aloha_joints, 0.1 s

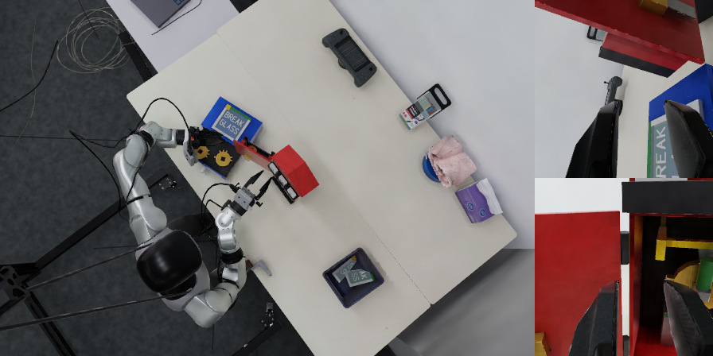R joints -39 3 43 -16 18 33 -50, 342 63 204, 97 22 6, 22 -98 -1, 25. L joints -53 88 -92 31 2 -60 43, 305 253 140, 79 -60 -14, -33 -21 -92, 27. Camera 229 -99 1504, 9 12 -99, 80 -60 0
[-0.929, 1.540, -1.601, 0.548, 0.039, -1.045, 0.756, 0.33, -0.683, 0.053, 0.751, -0.287, 0.312, 0.577, -0.875, 0.30]

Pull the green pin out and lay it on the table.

[-0.929, 1.540, -1.601, 0.548, 0.039, -1.045, 0.756, 0.34, -0.669, 0.069, 0.711, -0.305, 0.308, 0.642, -0.945, 0.31]
